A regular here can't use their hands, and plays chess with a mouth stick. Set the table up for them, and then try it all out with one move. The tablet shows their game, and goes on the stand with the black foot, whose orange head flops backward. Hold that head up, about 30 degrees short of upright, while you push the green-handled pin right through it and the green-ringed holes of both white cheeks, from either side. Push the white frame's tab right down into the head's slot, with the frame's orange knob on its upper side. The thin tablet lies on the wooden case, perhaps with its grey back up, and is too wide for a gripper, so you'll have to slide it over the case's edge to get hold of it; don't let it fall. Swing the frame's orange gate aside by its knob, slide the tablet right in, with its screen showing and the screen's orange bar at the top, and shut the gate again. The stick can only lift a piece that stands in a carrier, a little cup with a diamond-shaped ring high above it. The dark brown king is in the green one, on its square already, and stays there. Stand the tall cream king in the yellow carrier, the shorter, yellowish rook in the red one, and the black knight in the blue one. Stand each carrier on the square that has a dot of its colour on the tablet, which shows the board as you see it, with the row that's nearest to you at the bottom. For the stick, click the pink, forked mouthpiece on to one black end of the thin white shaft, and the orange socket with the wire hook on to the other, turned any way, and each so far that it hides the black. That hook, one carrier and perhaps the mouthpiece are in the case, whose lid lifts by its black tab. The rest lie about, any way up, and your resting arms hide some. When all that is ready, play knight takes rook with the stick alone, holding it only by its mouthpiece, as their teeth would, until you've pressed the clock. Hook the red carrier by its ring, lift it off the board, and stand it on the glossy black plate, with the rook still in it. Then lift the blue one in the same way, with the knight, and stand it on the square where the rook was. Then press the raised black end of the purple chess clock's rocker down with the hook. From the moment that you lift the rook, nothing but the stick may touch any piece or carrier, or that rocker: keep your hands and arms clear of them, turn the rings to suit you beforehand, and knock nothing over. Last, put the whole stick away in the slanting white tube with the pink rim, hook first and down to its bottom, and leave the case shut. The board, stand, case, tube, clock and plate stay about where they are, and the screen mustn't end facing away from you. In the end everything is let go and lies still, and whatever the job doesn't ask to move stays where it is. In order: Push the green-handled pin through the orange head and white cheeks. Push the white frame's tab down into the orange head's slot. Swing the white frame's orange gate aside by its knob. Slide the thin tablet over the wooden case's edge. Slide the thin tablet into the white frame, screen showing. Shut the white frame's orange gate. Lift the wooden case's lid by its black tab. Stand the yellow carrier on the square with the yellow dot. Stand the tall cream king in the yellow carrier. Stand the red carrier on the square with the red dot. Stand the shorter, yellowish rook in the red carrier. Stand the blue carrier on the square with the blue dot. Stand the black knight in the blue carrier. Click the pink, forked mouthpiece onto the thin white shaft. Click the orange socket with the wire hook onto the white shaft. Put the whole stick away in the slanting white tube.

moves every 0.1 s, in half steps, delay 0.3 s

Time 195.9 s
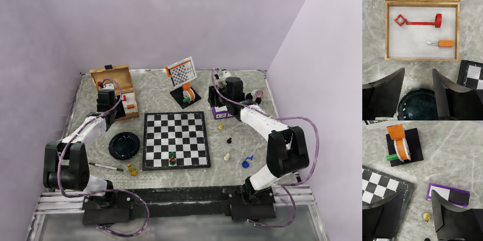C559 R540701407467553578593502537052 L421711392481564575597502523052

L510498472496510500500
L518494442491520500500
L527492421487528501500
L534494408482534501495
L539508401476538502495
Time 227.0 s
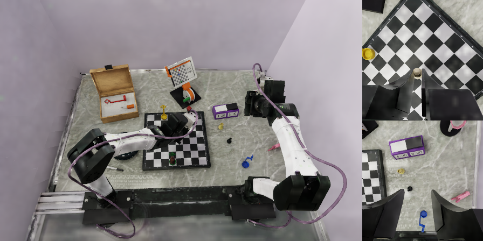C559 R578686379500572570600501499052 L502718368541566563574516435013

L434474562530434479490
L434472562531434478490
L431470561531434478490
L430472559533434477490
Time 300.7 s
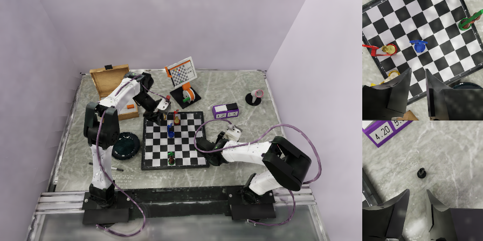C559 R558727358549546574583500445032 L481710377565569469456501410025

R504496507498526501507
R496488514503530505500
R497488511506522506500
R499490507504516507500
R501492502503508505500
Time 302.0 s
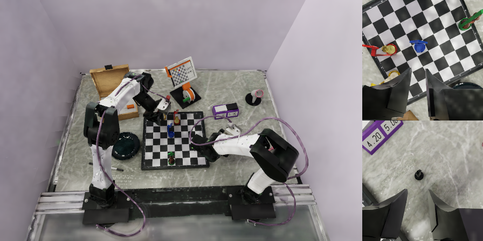C559 R558726359559546566575499434039 L481710377565569469456501410025

R512512514498506501500
R521520525498510501500
R526526534498514501500
R514522524498506501500
R507518521
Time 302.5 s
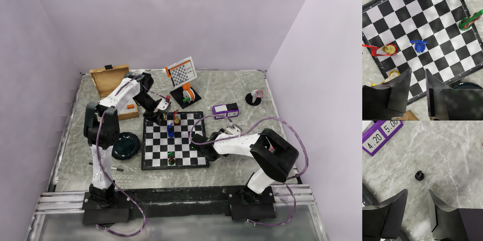C559 R559726360561546565573500432039 L481710377565569469456501410025

R504516520
R508516518
R510516510
R510516506
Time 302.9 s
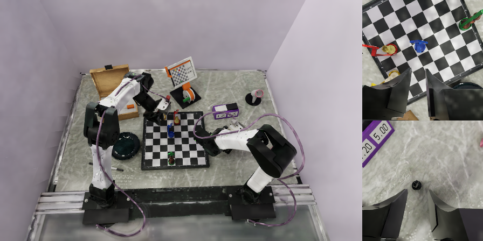C559 R563728363565546561568500427039 L481710377565569469456501410025

R508516507
R511516508
R514518508
R511516508
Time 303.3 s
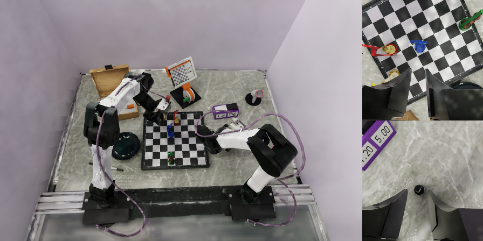C559 R564730366564546561569500427039 L481710377565569469456501410025

R506514503
R502510499
R500510496
R502510495
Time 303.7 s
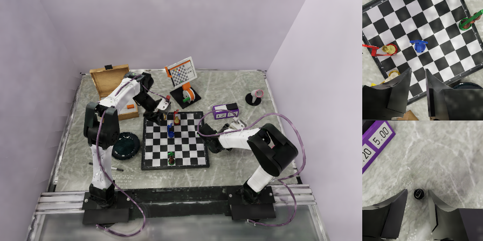C559 R566731368565546561569500427039 L481710377565569469456501410025

R502510492
R502508495
R498504497500498500461
R497500502501500502461
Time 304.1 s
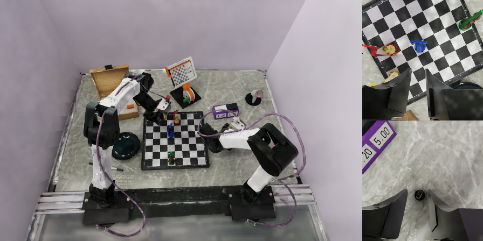C559 R566732368564546561569500428039 L481710377565569469456501410025

R497500499501500502473
R500500500501502502489
R498500501501502502489
R500500500501502502489
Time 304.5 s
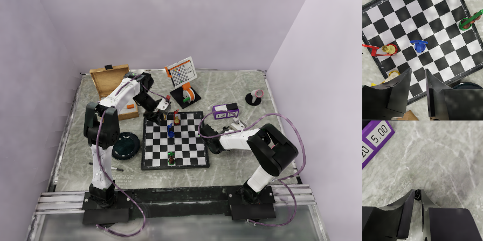C559 R567732368564546562570499428012 L481710377565569469456501410025

hold
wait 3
R500498500500500500514
R499496498500500500507
R499496498499500498527
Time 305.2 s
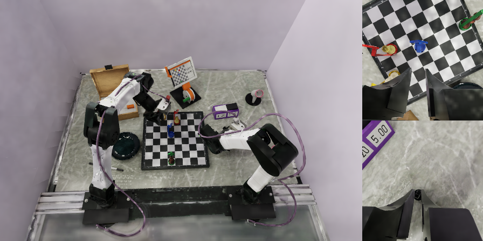C559 R567732368564546562570499428012 L481710377565569469456501410025

R500494500499500498518
R501494502500500500515
R499494503
R483486489
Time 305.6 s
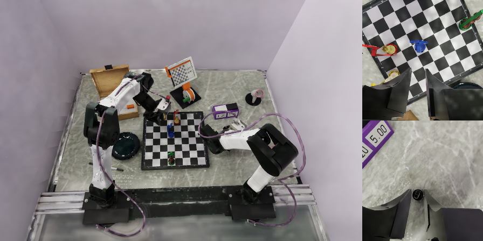C559 R567732367564546561569499428024 L481710377565569469456501410025

R468478479
R467476477500498500500
R469476476
R482480476
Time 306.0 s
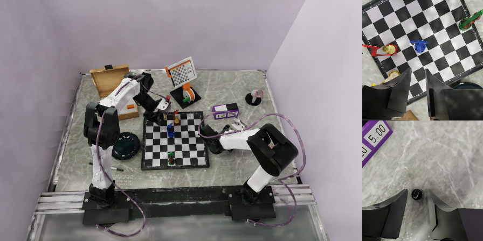C559 R567732366564547561569499428039 L481710377565569469456501410025

R484482475
R484484479
R487488480
R488492482
